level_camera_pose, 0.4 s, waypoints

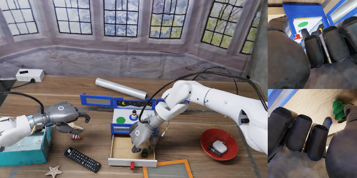R 70 856 529, 18 95 24, 98 -20 7, 30, tips -49 -141 236, -45 -180 235, -17 -140 136, 2 -141 135, 18 -144 125. L -189 768 577, 34 91 23, 44 -37 81, 32, tips -61 144 228, -59 184 227, -28 144 137, -6 148 132, 11 151 128. Camera 918, 2 69 72, 100 -3 0
R518714382518595524598480507030t500500500i500500500m500500500r500500500l500500500 L453692394534591523544463581032t500500500i500500500m500500500r500500500l500500500

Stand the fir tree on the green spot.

R518720382518595523598480506032t500499500i500501500 L453692394534591523544463581033
